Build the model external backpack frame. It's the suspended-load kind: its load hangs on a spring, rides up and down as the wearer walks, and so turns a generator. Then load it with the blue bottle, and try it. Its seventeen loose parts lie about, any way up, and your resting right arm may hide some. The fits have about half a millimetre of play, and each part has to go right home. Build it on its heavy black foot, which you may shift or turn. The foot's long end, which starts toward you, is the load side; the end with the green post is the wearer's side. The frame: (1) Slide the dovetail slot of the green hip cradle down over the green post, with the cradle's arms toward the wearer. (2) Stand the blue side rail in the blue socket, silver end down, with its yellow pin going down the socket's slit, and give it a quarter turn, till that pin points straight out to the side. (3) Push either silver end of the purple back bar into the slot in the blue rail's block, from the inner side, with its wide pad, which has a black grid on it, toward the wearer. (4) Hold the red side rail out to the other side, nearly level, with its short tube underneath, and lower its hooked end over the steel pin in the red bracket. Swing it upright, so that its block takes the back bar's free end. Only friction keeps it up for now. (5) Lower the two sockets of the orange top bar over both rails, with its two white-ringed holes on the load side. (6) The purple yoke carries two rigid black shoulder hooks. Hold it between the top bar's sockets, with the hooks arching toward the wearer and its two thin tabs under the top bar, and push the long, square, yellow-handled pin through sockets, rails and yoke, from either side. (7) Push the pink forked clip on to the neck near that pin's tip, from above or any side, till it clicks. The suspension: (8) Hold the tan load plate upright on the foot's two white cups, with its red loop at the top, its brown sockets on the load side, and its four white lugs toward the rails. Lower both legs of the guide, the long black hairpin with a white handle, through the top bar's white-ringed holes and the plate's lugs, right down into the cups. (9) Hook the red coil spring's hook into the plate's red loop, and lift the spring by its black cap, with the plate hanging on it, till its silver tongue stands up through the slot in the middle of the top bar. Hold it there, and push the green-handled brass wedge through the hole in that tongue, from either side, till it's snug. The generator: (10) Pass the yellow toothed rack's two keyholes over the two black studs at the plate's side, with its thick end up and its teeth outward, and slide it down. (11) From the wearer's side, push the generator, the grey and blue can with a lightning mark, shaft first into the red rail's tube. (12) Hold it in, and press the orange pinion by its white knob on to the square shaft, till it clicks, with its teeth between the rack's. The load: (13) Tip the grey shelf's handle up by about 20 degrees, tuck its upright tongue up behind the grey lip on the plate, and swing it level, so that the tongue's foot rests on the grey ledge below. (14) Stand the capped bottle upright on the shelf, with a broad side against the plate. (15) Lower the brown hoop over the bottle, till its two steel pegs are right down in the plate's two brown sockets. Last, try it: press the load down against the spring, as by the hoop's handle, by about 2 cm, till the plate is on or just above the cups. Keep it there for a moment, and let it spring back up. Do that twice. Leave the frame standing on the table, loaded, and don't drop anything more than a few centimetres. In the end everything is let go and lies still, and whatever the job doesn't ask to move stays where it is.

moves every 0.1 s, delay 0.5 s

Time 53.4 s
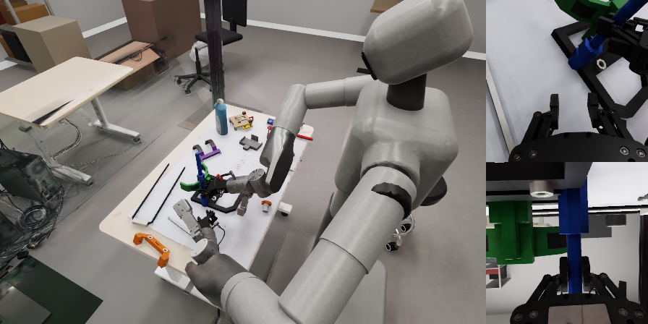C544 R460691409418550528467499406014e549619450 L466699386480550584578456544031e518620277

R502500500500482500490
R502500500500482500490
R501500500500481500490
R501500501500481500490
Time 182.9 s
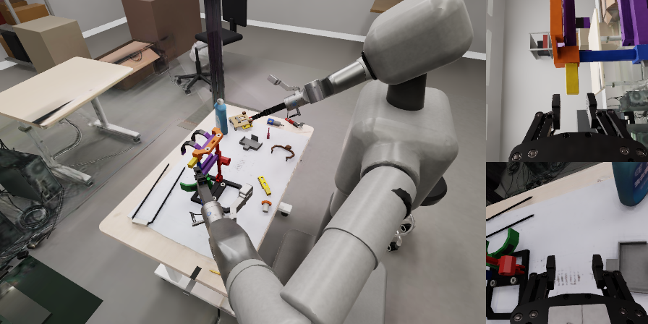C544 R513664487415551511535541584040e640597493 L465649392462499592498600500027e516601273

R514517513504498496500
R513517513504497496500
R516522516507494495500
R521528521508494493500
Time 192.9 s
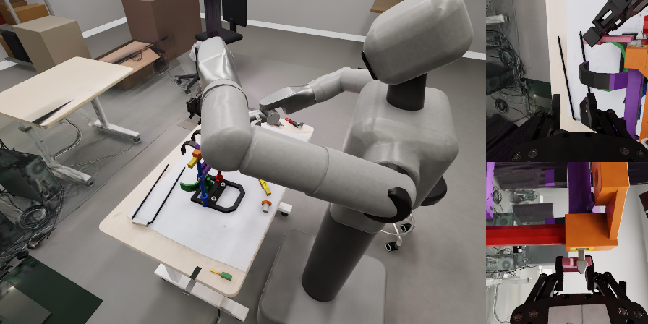C544 R463651448407504464496400501022e597622491 L461630436466586538580548464027e497571334

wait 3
R501499498500499501490
R502498495
R502499496
R501500497
hold
hold
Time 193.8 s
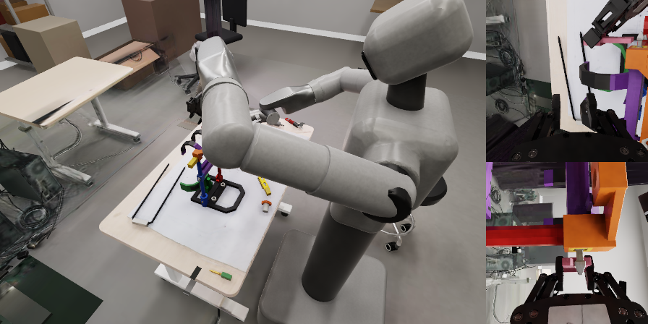C544 R463650448407503464496400501022e597622491 L460630436465586538580548464027e497569334

hold
hold
hold
hold
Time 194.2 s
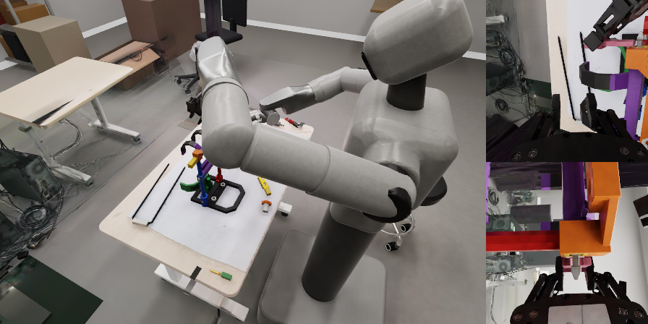C544 R463650447407502463497400501022e597622491 L460630436465586538580548464027e497569334

hold
hold
R502500499
R504500499
R505500499
R505500499
R504499499
R502499500
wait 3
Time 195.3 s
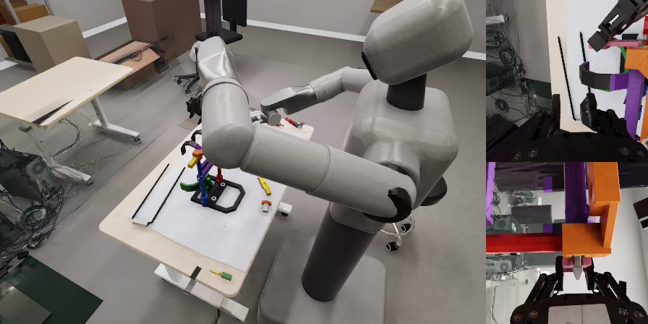C544 R465650447407503463497400501022e598622491 L460630436465586538580548464027e497569334

R502500500
R505500499
R507500498
R504500498
R502500499
R502500499
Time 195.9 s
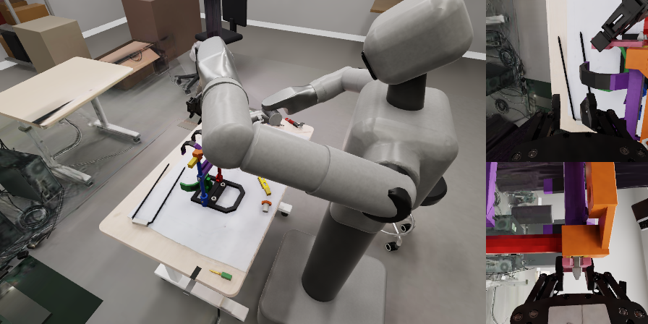C544 R465650446407503463497400501022e599622492 L460630436465586538580548464027e497569334

hold
hold
hold
hold
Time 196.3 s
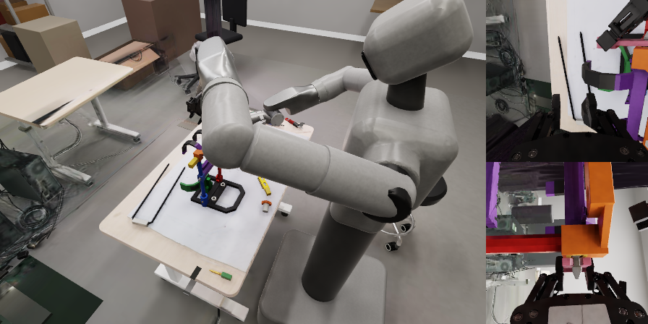C544 R467650446407503463497400501022e600622492 L460630436465586538580548464027e497569334

R499500501
R497500501
R497500501
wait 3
R499499500499501502490
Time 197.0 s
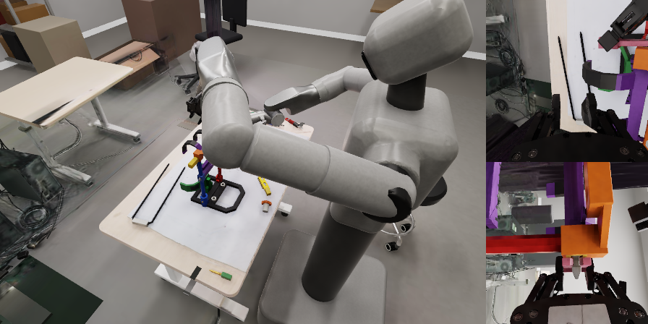C544 R468650446407503463497400501022e601622492 L460630436465586538580548464027e497569334

R500499501499502503490
R501499501500503503490
R501498500500503504490
R501499499
hold
